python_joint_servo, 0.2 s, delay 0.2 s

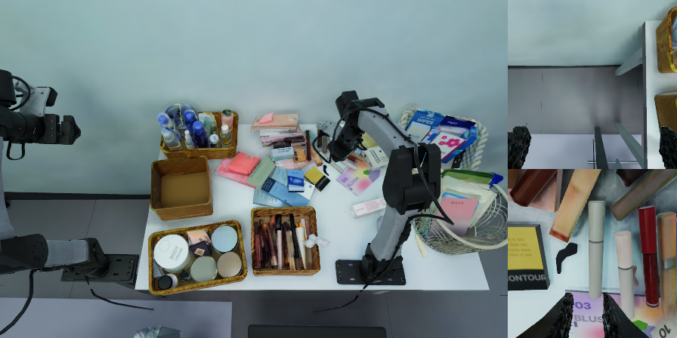R joints 11 111 87 -66 -2 -33, 356 -325 70, 0 3 -100, 69 -72 -2, 25. L joints 12 76 98 -84 7 10, 275 442 303, 48 -1 -88, 0 -100 1, 94. Camera -153 -43 950, 46 -1 -89, 2 -100 2
right.servo_j([0.188, 1.941, 1.519, -1.144, -0.030, -0.583])
right.gripper.move(0.025)
left.servo_j([0.213, 1.330, 1.717, -1.458, 0.115, 0.181])
left.gripper.move(0.094)

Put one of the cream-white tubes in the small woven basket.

right.servo_j([0.189, 1.957, 1.463, -1.049, -0.032, -0.591])
right.gripper.move(0.026)
